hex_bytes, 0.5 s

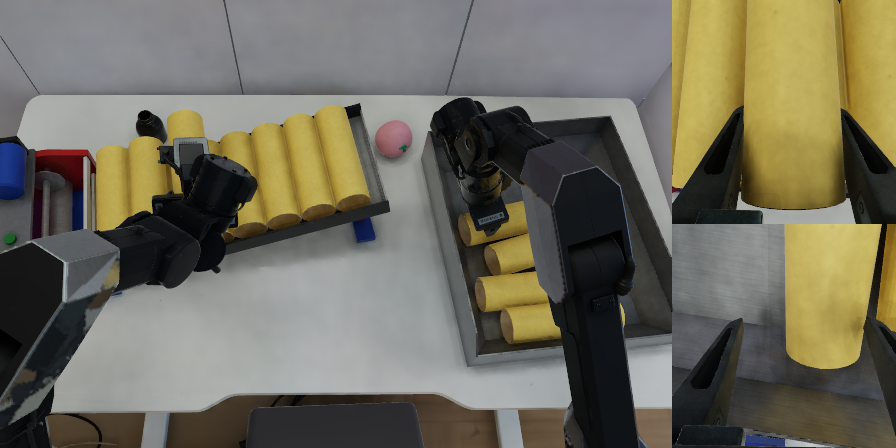R 246 795 446, 25 96 14, 24 8 -97, 75. L -197 704 416, -27 62 73, 96 18 20, 54. Camera 863, 1 88 47, 100 -1 0

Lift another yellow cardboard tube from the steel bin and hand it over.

7D58118F780080080036D764805884800800800910
